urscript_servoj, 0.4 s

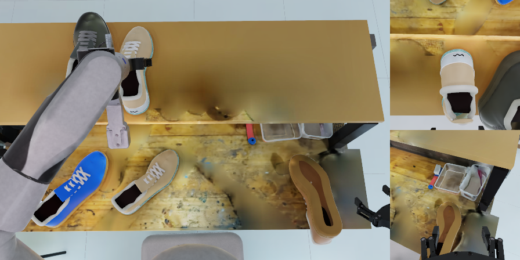R joints -68 43 108 -123 53 59 67, 249 -433 274, 75 30 -58, 37 -93 0, 69. L joints -147 20 128 -67 -12 -49 -64, 549 140 389, 53 -1 -85, -3 100 -3, 69. Camera 151 -7 1118, 31 -1 -95, -1 -100 0
servoj([-1.1813, 0.7432, 1.8868, -2.1543, 0.9286, 1.0283, 1.1723]) # right
rq_move(0) # right
servoj([-2.5658, 0.3515, 2.2308, -1.1718, -0.2062, -0.8581, -1.1220]) # left
rq_move(2) # left

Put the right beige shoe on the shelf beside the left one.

servoj([-2.6920, 0.5553, 2.1725, -1.4599, -0.0032, -0.9891, -0.9349]) # left
rq_move(0) # left
